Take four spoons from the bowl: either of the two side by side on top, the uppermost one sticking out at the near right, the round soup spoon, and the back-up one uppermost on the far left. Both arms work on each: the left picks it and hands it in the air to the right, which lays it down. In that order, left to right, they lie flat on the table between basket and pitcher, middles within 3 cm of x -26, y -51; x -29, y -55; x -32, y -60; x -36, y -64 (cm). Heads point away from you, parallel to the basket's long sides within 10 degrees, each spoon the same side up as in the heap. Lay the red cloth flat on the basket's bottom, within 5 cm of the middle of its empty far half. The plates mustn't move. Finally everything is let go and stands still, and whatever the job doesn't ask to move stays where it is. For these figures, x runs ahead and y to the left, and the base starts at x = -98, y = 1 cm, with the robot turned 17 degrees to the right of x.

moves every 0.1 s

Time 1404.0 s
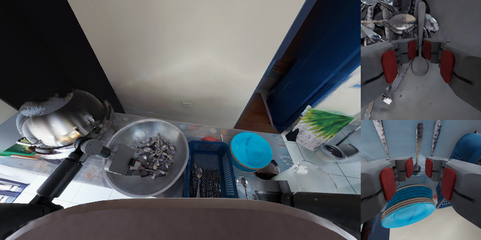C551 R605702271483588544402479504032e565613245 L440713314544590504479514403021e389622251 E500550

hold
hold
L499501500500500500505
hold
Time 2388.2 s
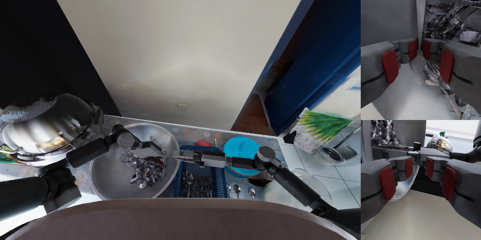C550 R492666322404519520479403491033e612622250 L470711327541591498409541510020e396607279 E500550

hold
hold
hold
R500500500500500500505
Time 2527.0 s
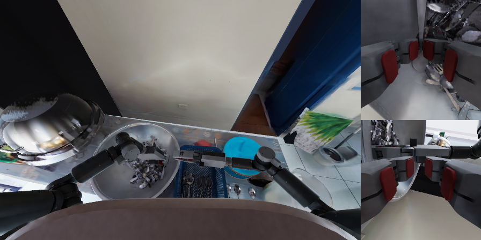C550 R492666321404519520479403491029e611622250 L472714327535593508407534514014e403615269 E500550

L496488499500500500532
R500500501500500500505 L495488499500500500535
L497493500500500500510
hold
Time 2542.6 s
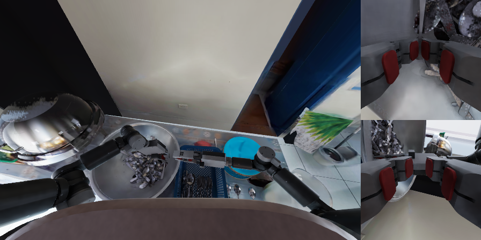C550 R492666321404519520479403491032e611622250 L473715337533594508406533509015e409608277 E500550

hold
hold
hold
hold
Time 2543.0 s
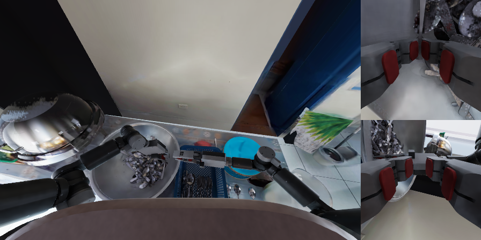C550 R492666321404519520479403491029e611622250 L473715337533594508406533509016e409608277 E500550

hold
hold
hold
hold
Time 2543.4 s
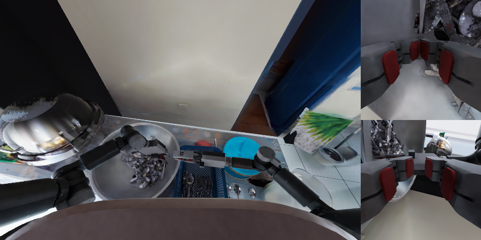C550 R492666321404519520479403491027e611622250 L473715337533594508406533509015e409608277 E500550

hold
R500500500500500500506
hold
hold
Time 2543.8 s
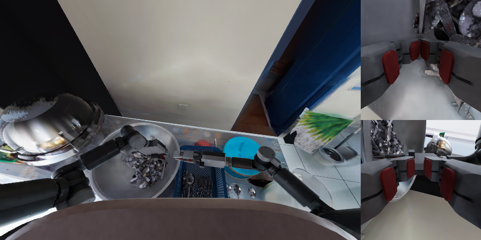C550 R492666321404519520479403491028e611622250 L473715337533594508406533509013e409608277 E500550

R500500501500500500506
R500501500 L500500500500500500505
hold
hold
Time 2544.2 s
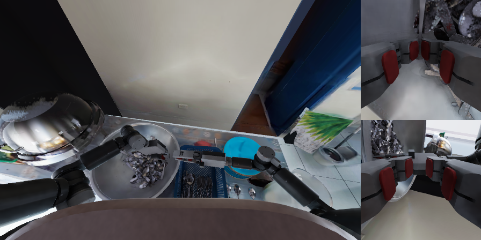C550 R492666321404519520479403491033e611622250 L473715337533594508406533509014e409608277 E500550

hold
hold
hold
hold
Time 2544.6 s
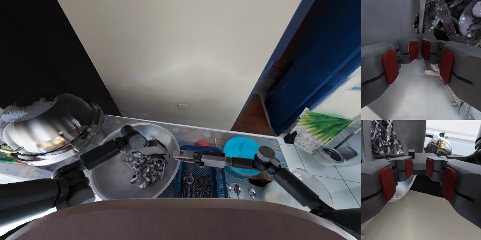C550 R492666321404519520479403491033e611622250 L473715337533594508406533509016e409608277 E500550

hold
hold
hold
hold
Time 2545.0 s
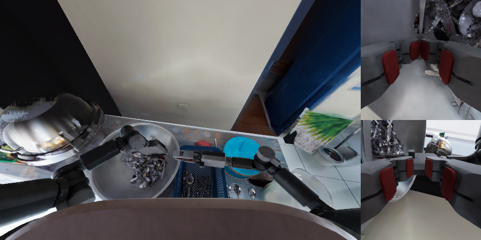C550 R492666321404519520479403491029e611622250 L473715337533594508406533509012e408608277 E500550

L500500500500500500505
R501500500500500500505
hold
hold
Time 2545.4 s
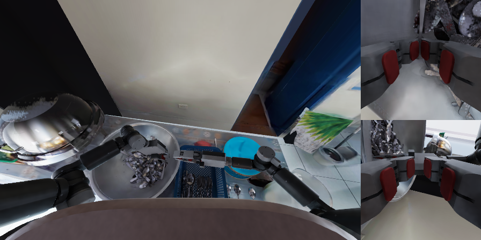C550 R492666321404518520479403491029e611622250 L473715337533594508406533509014e408608277 E500550

R500500500500500500507
hold
hold
R500500500500500500505
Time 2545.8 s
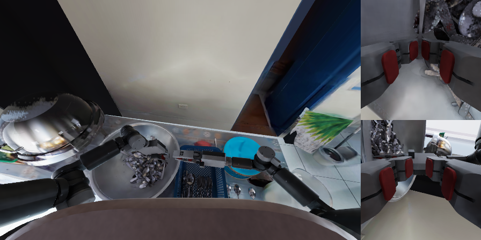C550 R492666321404518520479403491032e611622250 L473715337533594508406533509016e408608277 E500550

hold
hold
hold
L500500500500500500505
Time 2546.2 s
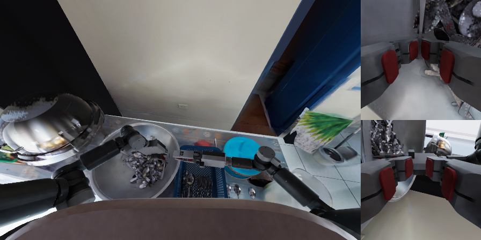C550 R492666321404518520479403491030e611622250 L473715337533594508406533509016e408608277 E500550

hold
hold
L500502500500499501500
L501503501
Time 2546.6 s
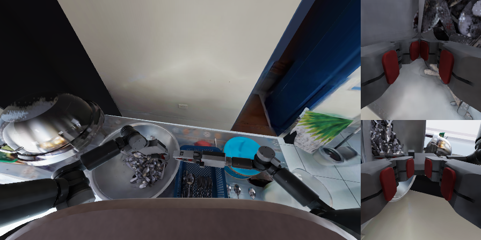C550 R492666321404518520479403491028e611622250 L472715338533594508406532508012e409608277 E500550

L502501501
L501500502
hold
L500500502
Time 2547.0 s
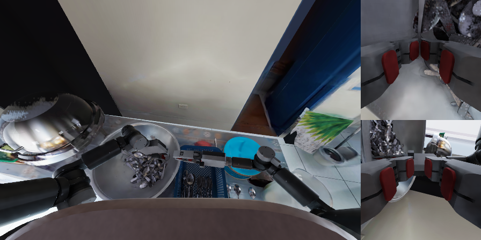C550 R492666321404518520479403491030e611622250 L473715338533594508406532508014e409607278 E500550

R500500500500501500505 L500499502
L500499502
hold
R501501500500500500506 L500500502
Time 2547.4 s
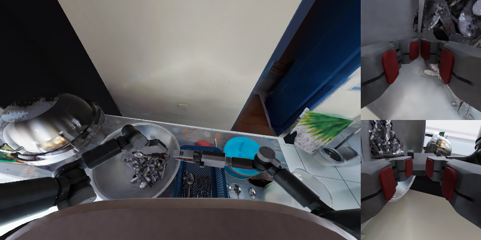C550 R492666321404518520479403491032e611622249 L473715338533594508406532508014e410607278 E500550

L500499502
L500499502
R500500500500500500505 L500500502
L501500502
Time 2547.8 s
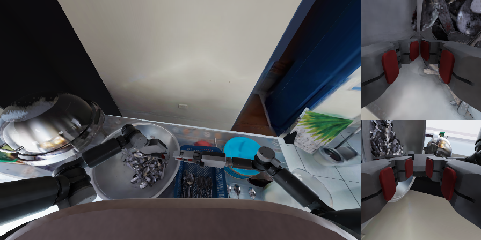C550 R492666321404518520479403491029e611622250 L472715339532594508405532508014e410606279 E500550

L501501502
L501501502
R500500500500500500505 L501500502
L501499502
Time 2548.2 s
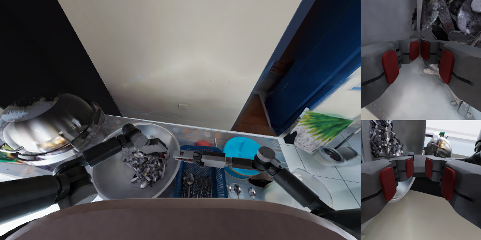C550 R492666321404518520479403491027e611622250 L472716340532594508405532508014e410605280 E500550

L500499502
R500500500500500500507
hold
L501501500
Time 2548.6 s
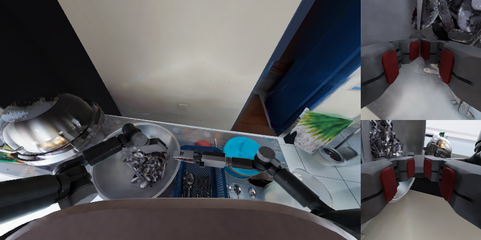C550 R492666321404518520479403491029e611622250 L472715340532594508406532508014e411605280 E500550

R501500500500500500505 L502502500
L500500500
L500500500
hold
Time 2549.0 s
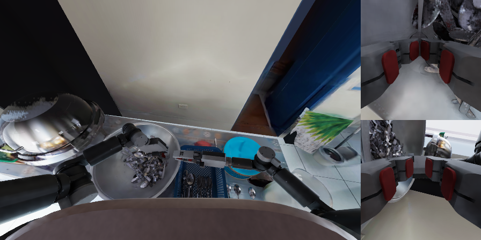C550 R492666321404518520479403491031e611622250 L473715341533594508406532508014e411605280 E500550

hold
hold
hold
R500500500500500500506
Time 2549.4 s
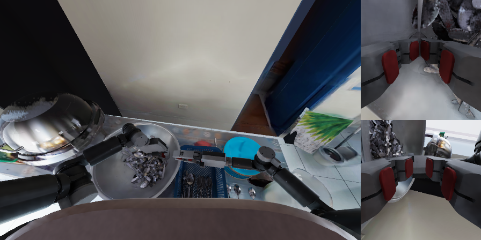C550 R492666321404518520479403491031e611622250 L473715341533594508406532508014e411605280 E500550

hold
hold
R500500500500500500506
hold
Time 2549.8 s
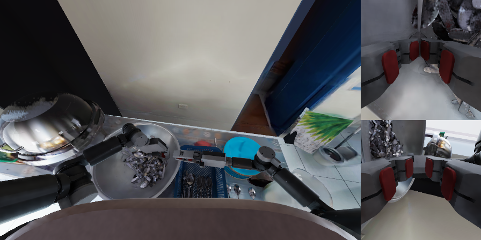C550 R492666321404518520479403491028e611622250 L473715341532594508406532508014e411605280 E500550

hold
R500500500500500500506
hold
hold
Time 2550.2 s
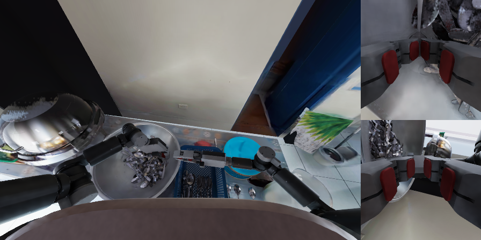C550 R492665321404518520479403491028e611622250 L473715341532594508406532508014e411605280 E500550

R500501500500500500505
hold
hold
hold
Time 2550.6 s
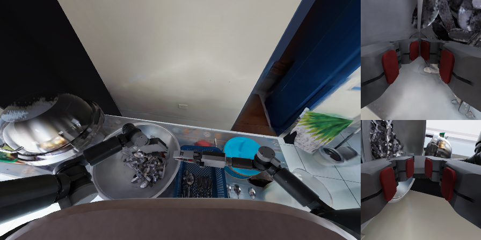C550 R492666321404519520479403491028e611622250 L473715341532594508406532508014e411605280 E500550

R501500500500501500505
hold
hold
R500501500500500500507
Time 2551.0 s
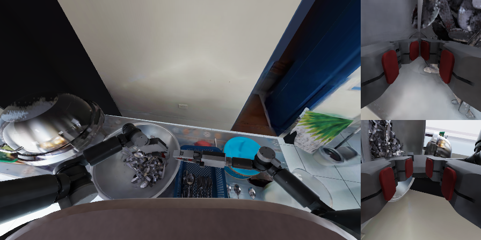C550 R492666321404518520479403491032e611622249 L473715341532594508406532508014e411605280 E500550

hold
hold
R500500500500500500505
R500500500
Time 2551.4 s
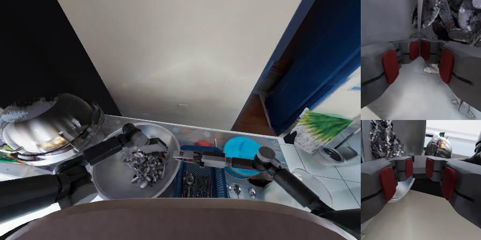C550 R492666321404519520479403491029e611622249 L473715341532594508406532508014e411605280 E500550

hold
hold
hold
hold
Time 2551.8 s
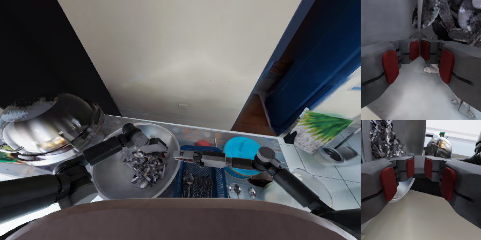C550 R492666321404519520479403491027e611622249 L473715341532594508406532508014e411605280 E500550

hold
R501500500500500500505
R501500500
hold
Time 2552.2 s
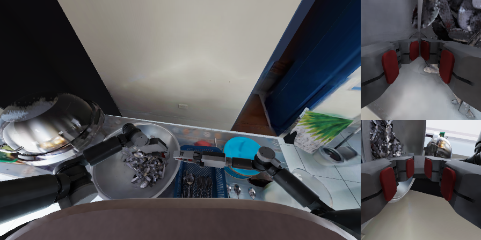C550 R492666321404518520479403491030e611622250 L473715341532594508406532508014e411605280 E500550

R500500500500500500505
hold
hold
R500500500500500500507
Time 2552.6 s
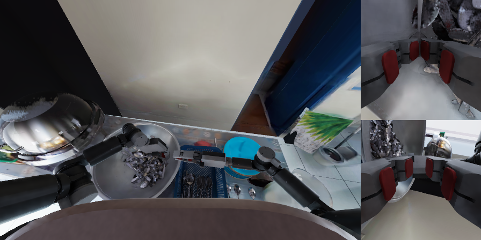C550 R492666321404518520479403491032e611622250 L473715341532594508406532508014e411605280 E500550

hold
hold
R500500500500500500505
hold
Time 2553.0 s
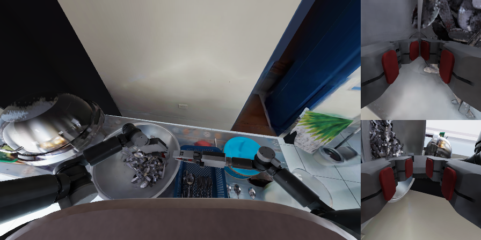C550 R492666321404518520479403490033e611622250 L473715341532594508406532508014e411605280 E500550

hold
hold
R500500500500500500505
hold
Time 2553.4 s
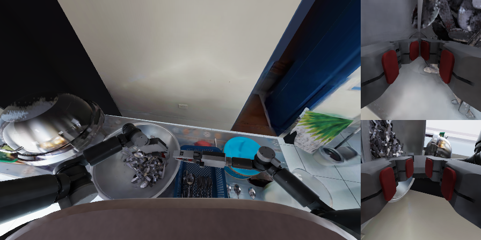C550 R492666321404518520479403491030e611622250 L473715341532594508406532508014e411605280 E500550

hold
R501500501500500500506
hold
hold
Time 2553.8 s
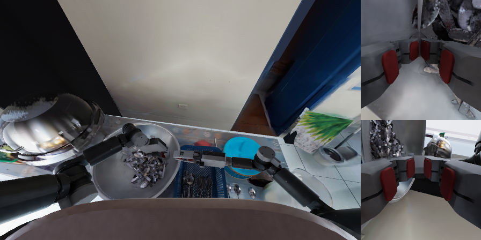C550 R492666321404519520479403490028e611622250 L473715341532594508406532508014e411605280 E500550

R500500500500500500505
hold
hold
hold
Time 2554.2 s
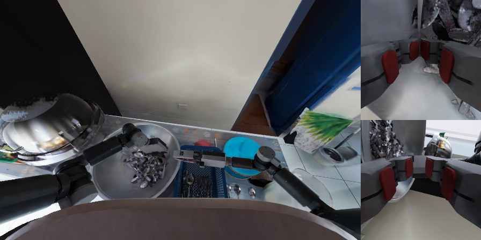C550 R492666321404519520479403490031e611622250 L473715341532594508406532508014e411605280 E500550

hold
hold
hold
hold
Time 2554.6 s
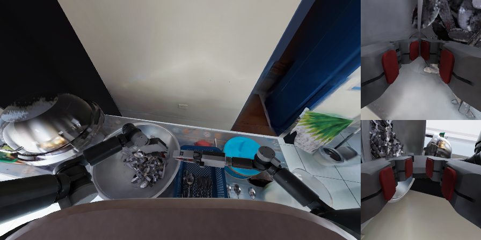C550 R492666321404519520479403490033e611622250 L473715341532594508406532508014e411605280 E500550

hold
hold
R500500500500501500505
hold
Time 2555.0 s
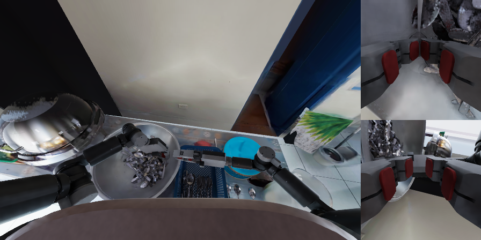C550 R492665322404518521479403491028e611622250 L473715341532594508406532508014e411605280 E500550

hold
hold
hold
hold
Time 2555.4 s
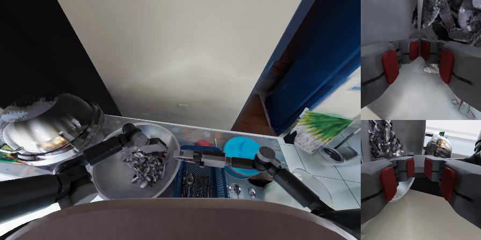C550 R492665322404518520479403491028e611622249 L473715341532594508406532508014e411605280 E500550

hold
R500500500500500500505
hold
hold
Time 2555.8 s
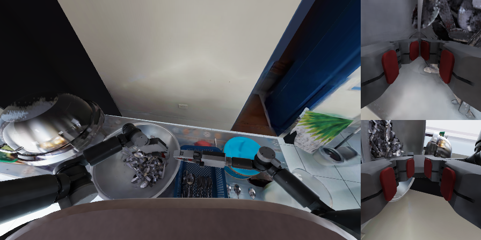C550 R492665322404518520479403491029e611622249 L473715341532594508406532508014e411605280 E500550

R501501500500500500505
hold
hold
R500500500500500500505
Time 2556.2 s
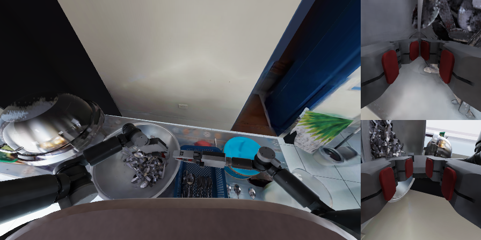C550 R492666321404519520479403491032e611622249 L473715341532594508406532508014e411605280 E500550

hold
hold
hold
R500500500500500500505
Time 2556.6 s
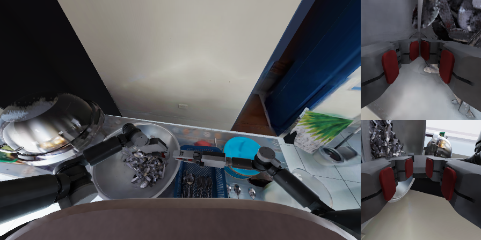C550 R492666321404519520479403491031e611622249 L473715341532594508406532508014e411605280 E500550

hold
hold
R500500500500500500506 L500499501504499499500
L501498502507497499500
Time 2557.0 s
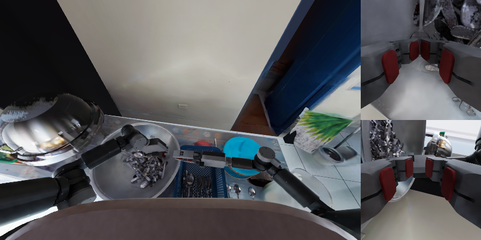C550 R492666321404519520479403491028e611622249 L473715341533593513406533508014e409608277 E500550

L500500499508497499500
R501500500500500500506 L500499500508498498500
L499500499508497498500
L499500500508497499500
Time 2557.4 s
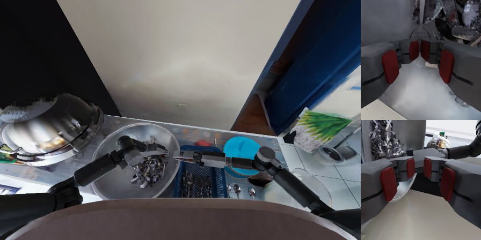C550 R492666321404519520479403491025e611622249 L473714342534591524406533508014e404616267 E500550

R500500500500500500505 L500501498504499499500
hold
hold
hold
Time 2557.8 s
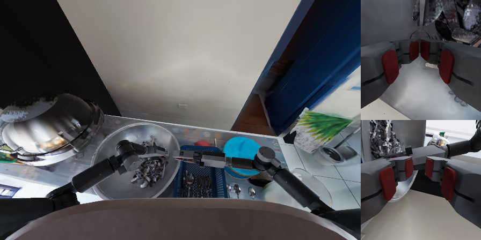C550 R492666321404519520479403491032e611622249 L473714341535590528406534508014e403618263 E500550

hold
hold
hold
hold
